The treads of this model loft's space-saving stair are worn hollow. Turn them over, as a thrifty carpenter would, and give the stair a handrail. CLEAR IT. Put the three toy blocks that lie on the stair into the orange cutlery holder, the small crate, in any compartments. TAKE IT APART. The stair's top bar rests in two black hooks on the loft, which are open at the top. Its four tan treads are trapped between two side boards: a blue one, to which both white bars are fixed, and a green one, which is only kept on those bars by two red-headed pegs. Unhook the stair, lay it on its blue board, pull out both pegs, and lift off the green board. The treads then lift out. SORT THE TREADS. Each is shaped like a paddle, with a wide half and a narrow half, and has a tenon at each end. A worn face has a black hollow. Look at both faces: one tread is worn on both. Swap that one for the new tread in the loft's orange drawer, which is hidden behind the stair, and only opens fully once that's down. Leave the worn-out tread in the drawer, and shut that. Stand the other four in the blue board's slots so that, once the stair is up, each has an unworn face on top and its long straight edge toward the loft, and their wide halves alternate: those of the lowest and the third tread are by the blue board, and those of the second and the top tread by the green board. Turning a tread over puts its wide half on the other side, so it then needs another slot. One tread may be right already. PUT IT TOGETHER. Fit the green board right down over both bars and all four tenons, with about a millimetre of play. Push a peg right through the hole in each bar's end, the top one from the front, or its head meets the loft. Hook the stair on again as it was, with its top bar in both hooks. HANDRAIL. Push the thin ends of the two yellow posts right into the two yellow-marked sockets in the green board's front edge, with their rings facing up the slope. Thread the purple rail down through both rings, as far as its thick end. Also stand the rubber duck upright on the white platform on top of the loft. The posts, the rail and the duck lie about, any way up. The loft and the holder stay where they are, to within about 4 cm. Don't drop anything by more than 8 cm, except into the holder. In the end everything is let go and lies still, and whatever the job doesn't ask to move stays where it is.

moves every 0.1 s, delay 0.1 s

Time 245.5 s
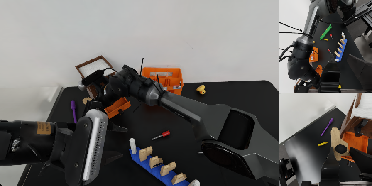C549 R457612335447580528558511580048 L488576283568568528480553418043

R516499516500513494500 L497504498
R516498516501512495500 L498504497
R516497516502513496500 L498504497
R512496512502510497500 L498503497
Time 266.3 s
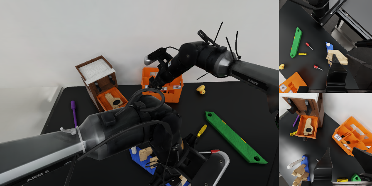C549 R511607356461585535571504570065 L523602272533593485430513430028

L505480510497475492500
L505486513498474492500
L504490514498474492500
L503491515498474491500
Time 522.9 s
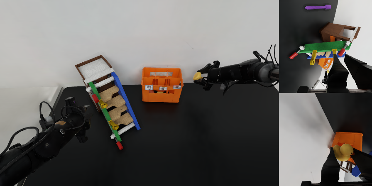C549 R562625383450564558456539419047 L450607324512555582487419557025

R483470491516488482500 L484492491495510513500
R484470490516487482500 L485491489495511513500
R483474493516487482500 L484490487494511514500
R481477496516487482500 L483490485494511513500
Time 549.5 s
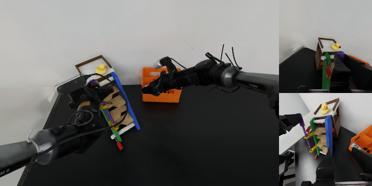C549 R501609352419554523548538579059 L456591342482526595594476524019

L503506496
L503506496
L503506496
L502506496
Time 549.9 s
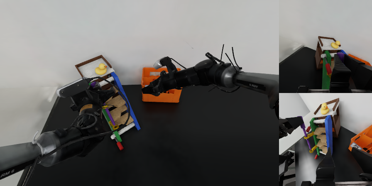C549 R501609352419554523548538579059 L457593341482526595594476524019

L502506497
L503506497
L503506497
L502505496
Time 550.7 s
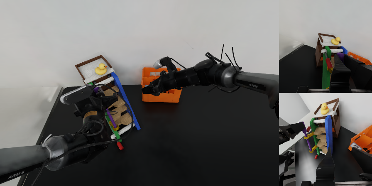C549 R501609352419554523548538579059 L458597338482526595594476524019

L502504497
L502504497
L502505497
L502505497
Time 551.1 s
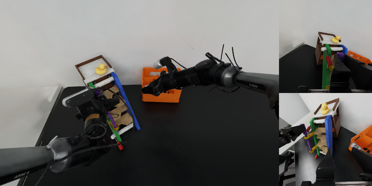C549 R501609352419554523548538579059 L459599337482526595594476524019

L501504497
L500501498
hold
hold
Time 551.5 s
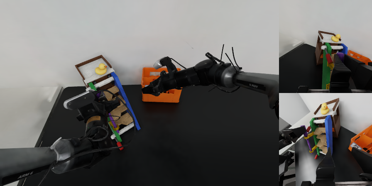C549 R501609352419554523548538579059 L460600337482526595594476524019

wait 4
L500501500
L501502499
L501502499
L501503498
L501504498
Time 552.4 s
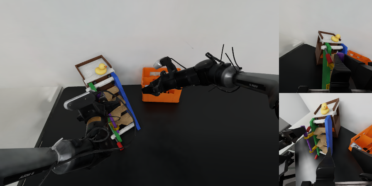C549 R501609352419554523548537579059 L460600336482525595594476524019

L501504499
L501503499
L501502499
L500502500
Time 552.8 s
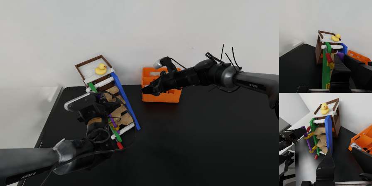C549 R501609352419554523548537579059 L460601336482525595594476524019

L500502500
L500502500
L500502500
L500502500
L500502500
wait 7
L500501500500500500514
L500501500500500500512
L500501500500500500509
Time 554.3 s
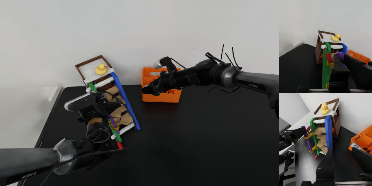C549 R501609352419554523548537579059 L460601336482525595594476524025

hold
L500497500
L500498500
L500497497
L501496495
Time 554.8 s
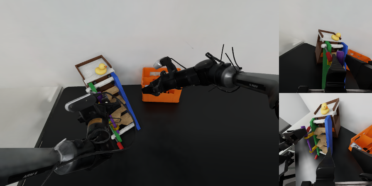C549 R501609352419554523548537579059 L460602336482526595594476524030

L502492487
L501488480
L493481480503497499500
L486477484504495498500
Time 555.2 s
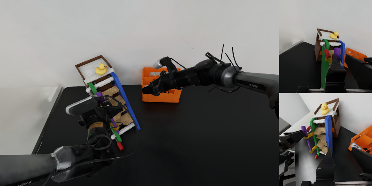C549 R501609352419554523548537579059 L463601332484527595594475522030

L474476497506493496500
L465478509507491495500
L467482512506492495500
L467483513507493495500
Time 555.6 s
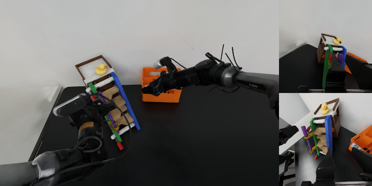C549 R501609352419554523548537579059 L455595331479523595592471527030

L466483514507494494500
L466484514507494495500
L464484512506494495500
L462483510506494495500
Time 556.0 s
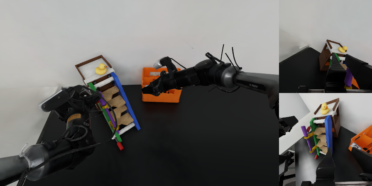C549 R501609352419554523548537579059 L444592335473518594587464532030

L464483508506495496500
L468484506506495497500
L473486504505496498500
L477488502505496498500
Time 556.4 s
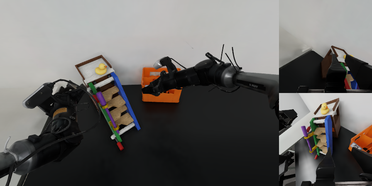C549 R501609352419554523548537579059 L433589338467515593584459536030

L480489501504497498500
L484490501504497499500
L487491501503498499500
L489491500503498499500
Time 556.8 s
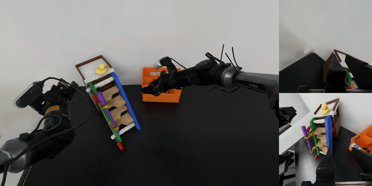C549 R501609352419554523548537579059 L427587339464513592582456538030

L489492500503498500500
L489491500503498500500
L489491500503498500500
L491491499
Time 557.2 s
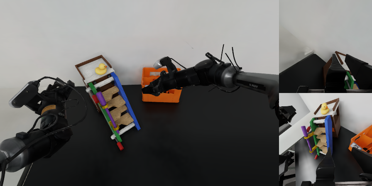C549 R501609352419554523548537579059 L424587339463513592581456539030

L494492499
L496492499
L497493500
L498493499
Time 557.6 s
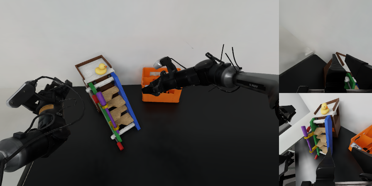C549 R501609352419554523548537579059 L423586339462512592580455539030

L498493499
L498493499
L498493499
L498493499
L498493499
L498495500
L498496500
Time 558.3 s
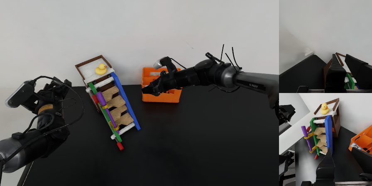C549 R501609352419554523548537579059 L423585339462512592580455539030

L499497500
L499497501
L500498501
L500498501
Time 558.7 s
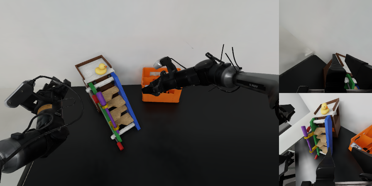C549 R501609352419554523548537579059 L422585338462511592580455539030

L500498501
L500498501
L500498501
L500498501
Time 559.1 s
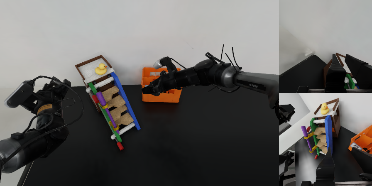C549 R501609352419554523548537579059 L422585338462511592580455539030

L500498501
L500498501
hold
hold
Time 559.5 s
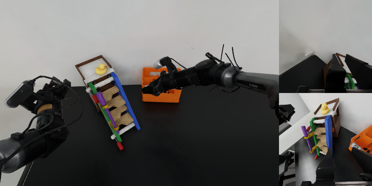C549 R501609352419554523548537579059 L422585339462511592580455539030

done
